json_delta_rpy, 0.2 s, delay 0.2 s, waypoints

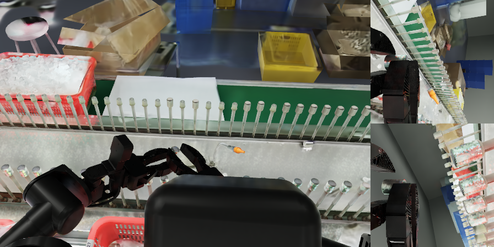R 455 84 378, 77 64 -1, -60 72 35, 44. L 449 103 351, 60 -72 -34, -77 -64 0, 25. Camera -48 37 1063, 67 3 -75, 5 -100 0

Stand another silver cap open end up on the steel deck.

{"right": {"position": {"x": 0.2, "y": 0.3, "z": 0.8}, "rotation": {"roll": -0.2, "pitch": -0.2, "yaw": 0.0}, "grip": 0.29}, "left": {"position": {"x": 0.6, "y": 0.6, "z": 0.4}, "rotation": {"roll": 0.1, "pitch": -0.1, "yaw": 0.2}, "grip": 0.15}}
